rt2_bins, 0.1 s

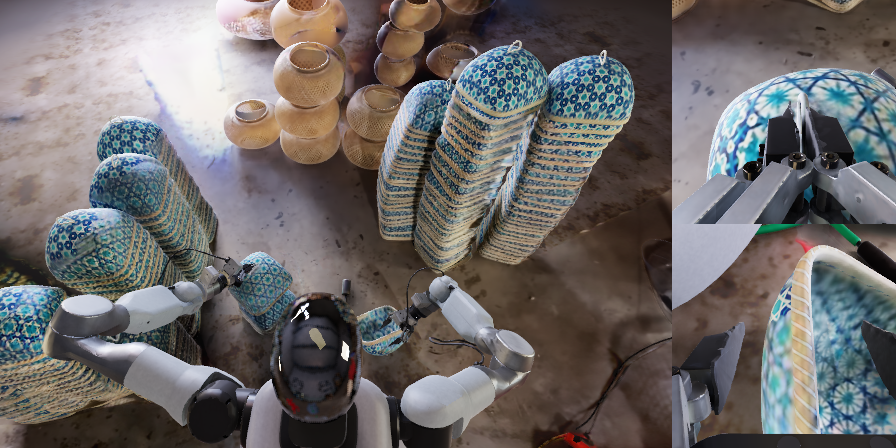R 335 -199 204, -37 62 -69, 90 43 -9, 69. L 520 306 384, 68 -48 -55, -65 -74 -16, 5. Camera -92 -34 1604, 55 3 -83, 5 -100 0

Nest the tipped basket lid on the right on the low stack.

0 126 132 125 128 128 128 106 128 128 122 130 129 128 255
